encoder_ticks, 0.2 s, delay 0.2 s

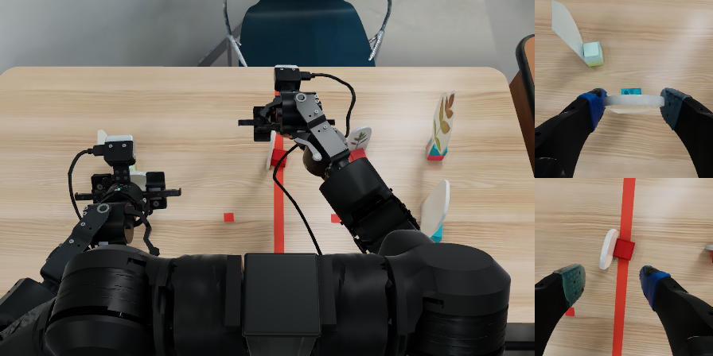R joints 42 -3 -34 58 24 -27 -65, 413 -19 144, 42 9 -90, 5 -100 -8, 45. L joints 12 -52 16 110 -48 29 31, 301 234 165, 72 4 -69, 4 -100 -1, 47. Camera -105 11 940, 46 0 -89, -1 -100 0
2526,2017,1657,2702,2317,1741,1305,45,2186,1458,2232,3304,1504,2375,2400,47

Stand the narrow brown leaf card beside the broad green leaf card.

2535,2023,1636,2698,2344,1732,1312,46,2149,1484,2152,3094,1443,2325,2359,2
